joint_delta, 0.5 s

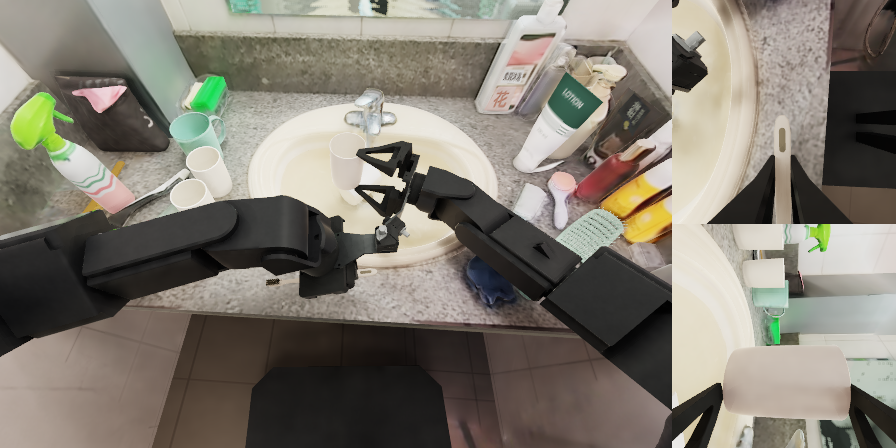R joints -24 25 47 -78 55 -9 -32, 572 -22 100, 40 92 -3, 3 1 100, 92. L joints 39 -32 -74 116 44 -13 -66, 381 5 94, 6 -48 -88, -100 -3 -5, 11. Torso joints 42. Base. Camera 217 27 528, 50 0 -87, -1 -100 -1

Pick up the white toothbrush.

R500500500500500500500495 L500546452448486500447494 B500500500
